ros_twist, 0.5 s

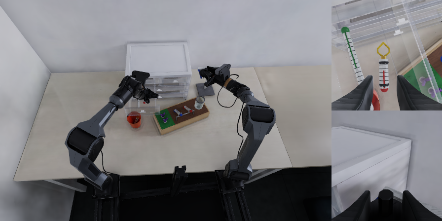R 515 -226 227, 77 62 -16, 62 -78 -1, 35. L 373 102 224, 43 -14 -89, -30 -95 0, 26. Camera -159 30 990, 50 -3 -87, -5 -100 1

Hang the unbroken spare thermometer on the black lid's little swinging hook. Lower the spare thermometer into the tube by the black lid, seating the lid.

right_twist: {linear: {x: 0.000, y: 0.000, z: 0.000}, angular: {x: 0.00, y: 0.00, z: 0.00}}
right_gripper: {position: 0.036}
left_twist: {linear: {x: 0.012, y: -0.002, z: -0.047}, angular: {x: 0.00, y: 0.01, z: 0.02}}
left_gripper: {position: 0.025}
